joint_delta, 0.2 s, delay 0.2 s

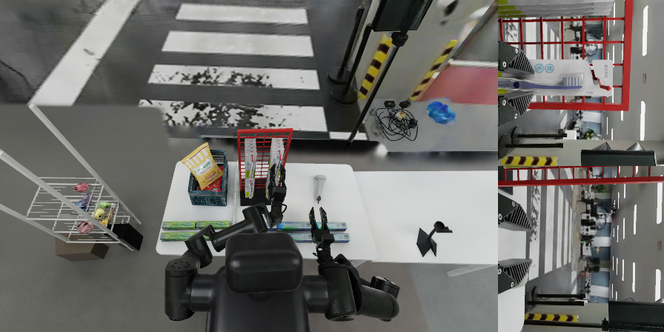R joints 0 -54 54 -86 -36 -49 -39, 443 -327 200, 100 0 -1, 0 -100 0, 36. L joints -38 7 -64 -101 31 17 65, 562 -106 422, 100 -8 3, -8 -100 0, 23. Camera -89 33 1429, 54 0 -84, 1 -100 1

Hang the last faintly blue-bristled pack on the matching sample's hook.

R500500500500500500500501 L509523453433507512566514
